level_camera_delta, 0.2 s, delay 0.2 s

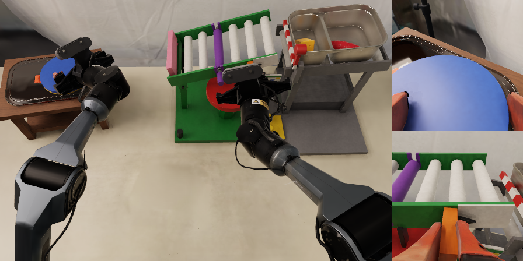R 131 606 519, 7 26 96, 95 -31 1, 15. L -325 667 588, -66 45 60, 70 9 71, 90. Camera 849, 0 86 51, 100 0 0

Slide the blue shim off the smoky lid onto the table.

R500500500500500500485 L466501467501500498500
